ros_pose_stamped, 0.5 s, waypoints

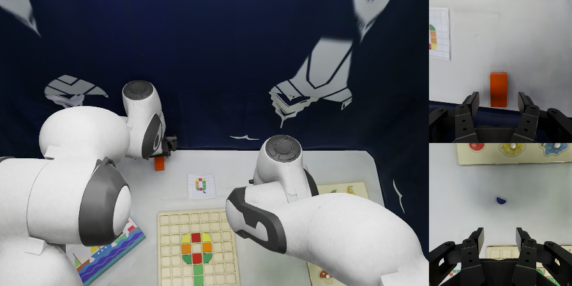R 328 -172 119, 0 0 -100, -100 -2 0, 45. L 526 126 62, 0 0 -100, -6 100 0, 54. Camera -9 -18 1103, 48 -3 -88, -6 -100 0
right_pose: {position: {x: 0.3280, y: -0.1724, z: 0.1186}, orientation: {x: 0.713, y: -0.701, z: 0.000, w: 0.002}}
right_gripper: {position: 0.0448}
left_pose: {position: {x: 0.5264, y: 0.1257, z: 0.0617}, orientation: {x: 0.029, y: -1.000, z: 0.001, w: 0.002}}
left_gripper: {position: 0.0541}

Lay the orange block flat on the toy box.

right_pose: {position: {x: 0.3288, y: -0.1735, z: 0.1206}, orientation: {x: 0.714, y: -0.700, z: -0.002, w: 0.001}}
right_gripper: {position: 0.0446}
left_pose: {position: {x: 0.5307, y: 0.1250, z: 0.0250}, orientation: {x: 0.038, y: -0.999, z: 0.001, w: 0.002}}
left_gripper: {position: 0.0540}
